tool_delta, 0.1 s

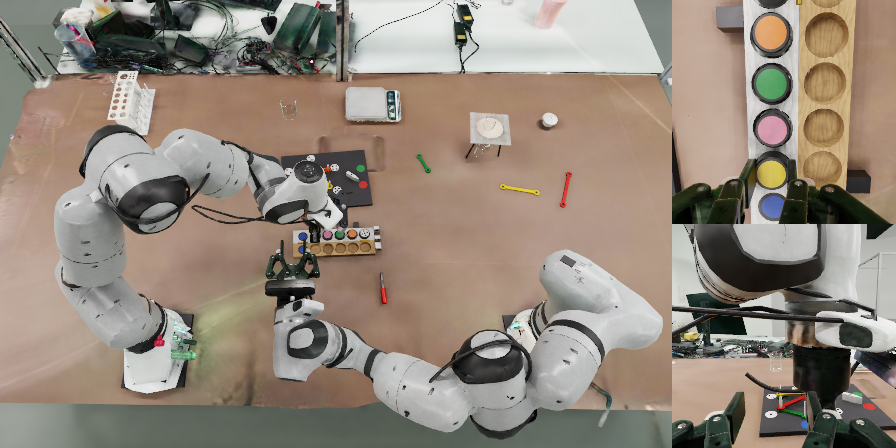R -118 1117 507, -3 0 100, 100 -1 3, 56. L -66 1253 604, 0 100 0, 4 0 -100, 29. Camera 1286, 0 89 45, 100 0 0

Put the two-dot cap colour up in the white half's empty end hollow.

R500500500500500500499 L500500500500500500527
